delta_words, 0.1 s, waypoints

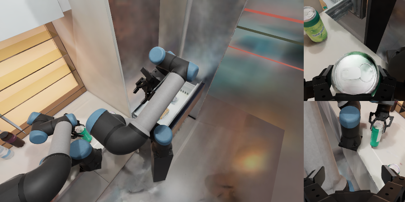R -80 649 540, -64 66 -38, -52 -1 86, 85. L -484 922 469, 63 77 12, 16 2 -99, 60. Camera 1381, 0 78 62, 100 0 0

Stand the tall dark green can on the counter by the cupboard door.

R right 0 tipaway 0 open 1 L left 2 down 6 near 9 tipnear 1 ccw 1 close 39
